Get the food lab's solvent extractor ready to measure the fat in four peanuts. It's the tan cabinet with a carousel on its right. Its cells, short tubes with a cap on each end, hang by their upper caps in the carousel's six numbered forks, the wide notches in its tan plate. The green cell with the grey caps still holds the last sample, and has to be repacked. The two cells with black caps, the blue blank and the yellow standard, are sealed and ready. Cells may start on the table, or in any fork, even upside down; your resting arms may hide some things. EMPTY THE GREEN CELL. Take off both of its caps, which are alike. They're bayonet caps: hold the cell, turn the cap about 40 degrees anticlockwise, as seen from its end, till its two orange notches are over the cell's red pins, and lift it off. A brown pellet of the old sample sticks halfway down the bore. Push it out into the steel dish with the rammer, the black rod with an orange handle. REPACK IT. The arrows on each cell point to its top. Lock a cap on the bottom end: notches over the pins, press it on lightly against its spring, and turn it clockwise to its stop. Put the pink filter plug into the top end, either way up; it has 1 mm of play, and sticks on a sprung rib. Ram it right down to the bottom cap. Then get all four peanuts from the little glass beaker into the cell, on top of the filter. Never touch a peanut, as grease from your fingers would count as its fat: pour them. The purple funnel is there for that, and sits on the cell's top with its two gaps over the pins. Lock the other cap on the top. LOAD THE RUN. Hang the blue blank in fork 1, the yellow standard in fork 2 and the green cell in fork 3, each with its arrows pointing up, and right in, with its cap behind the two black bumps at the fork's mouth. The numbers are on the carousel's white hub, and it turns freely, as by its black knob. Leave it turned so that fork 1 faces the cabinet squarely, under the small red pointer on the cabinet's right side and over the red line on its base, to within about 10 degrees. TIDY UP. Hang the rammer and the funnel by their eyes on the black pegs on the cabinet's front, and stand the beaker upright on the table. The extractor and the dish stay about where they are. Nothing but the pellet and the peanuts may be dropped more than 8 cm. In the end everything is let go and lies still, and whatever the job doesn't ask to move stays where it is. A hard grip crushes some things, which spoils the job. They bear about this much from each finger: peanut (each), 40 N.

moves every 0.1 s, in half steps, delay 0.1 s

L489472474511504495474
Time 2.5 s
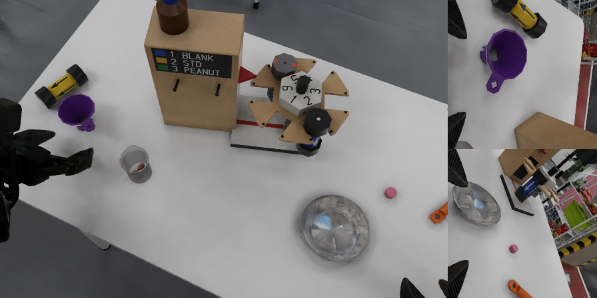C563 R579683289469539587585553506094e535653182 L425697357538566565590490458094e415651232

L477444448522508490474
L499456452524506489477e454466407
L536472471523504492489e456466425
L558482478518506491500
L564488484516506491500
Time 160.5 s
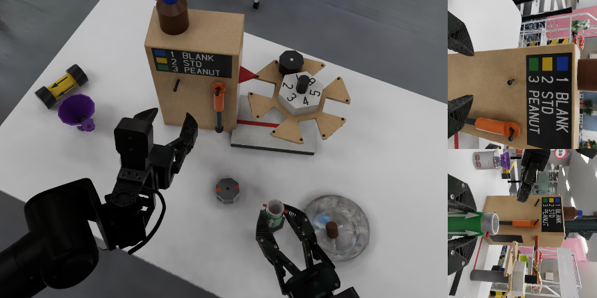C563 R519679314459502591591499541032e566644180 L472673360516536592598500482056e392643250

L440520516502504499500
L427526520502504501500e462476475
L447520512e480486479
L443518505500502500500
L438518501502504499500
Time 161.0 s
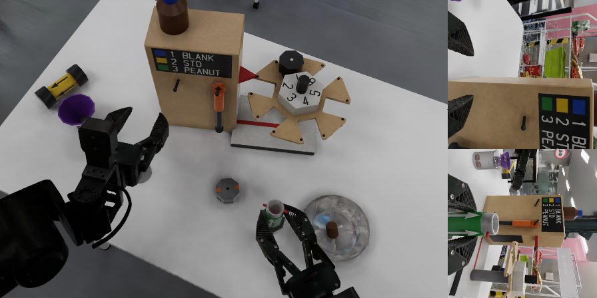C563 R519679314459502591591499541032e566644180 L461677363520535592598500478056e385639246

L423526498502504501500
L446520498
L446520492
L441518483502504499500
L430526478502506501500
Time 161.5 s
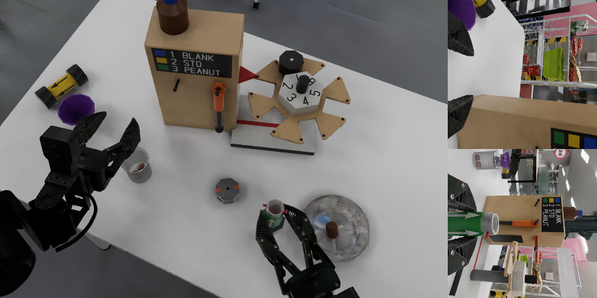C563 R519679314459502591591499541032e566644180 L445682361525532591597499474056e377632240

L446522486e490484470
L448520483501502502500e493488469
L440518479502502499500
L429526474500502500500
L449520481
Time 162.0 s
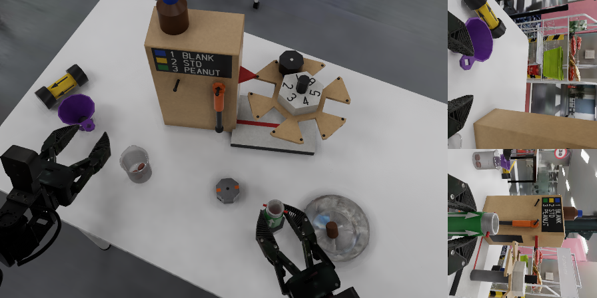C563 R519679314459502591591499541032e566644180 L431687356528531591596500470056e373627233

L448522483500502500500
L441522483504506499500
L433528481
L449522487501502502500
L480514510
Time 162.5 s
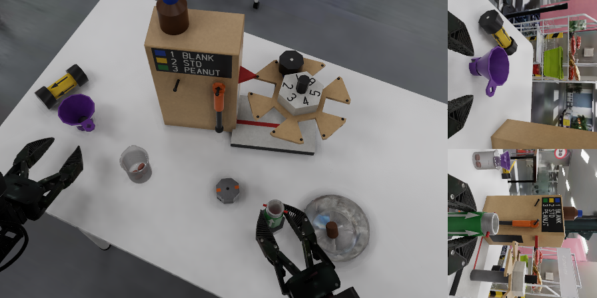C563 R519679314459502591591499541032e566644180 L418692352532529590594500467056e373625229

L497512526502502499500e516522512
L510508528e518526514
L504510524
L505506519500502500500
L506506515
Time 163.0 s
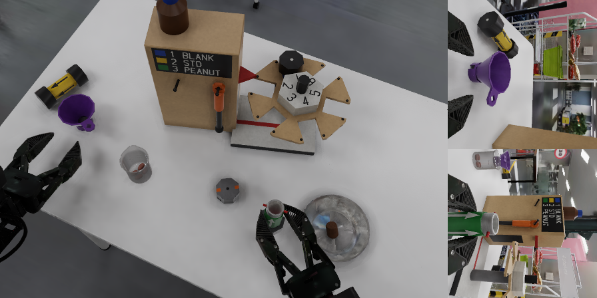C563 R519679314459502591591499541032e566644180 L418695358533528590594501466056e375628232

L504506513
L505504511501502498500
L505504511
L504506513
L504504507
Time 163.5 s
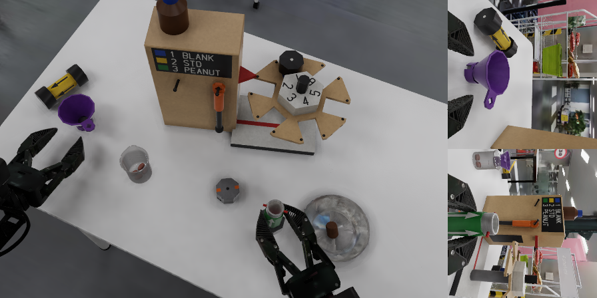C563 R519679314459502591591499541032e566644180 L419696361534527590594501465056e376630235

hold
hold
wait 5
L505514519500502500500
L508526535
L509524539500502500500
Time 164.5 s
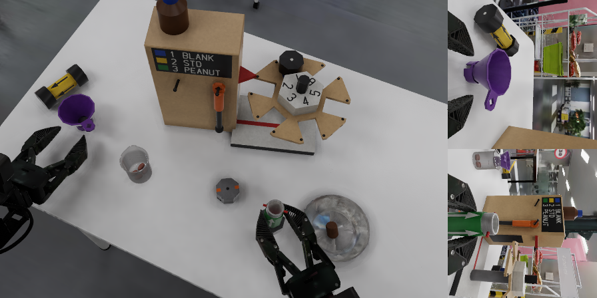C563 R519679314459502591591499541032e566644180 L420699365535528590593500464056e378633237

L506518528
L506512523
L508508521
L507504519
L506504515
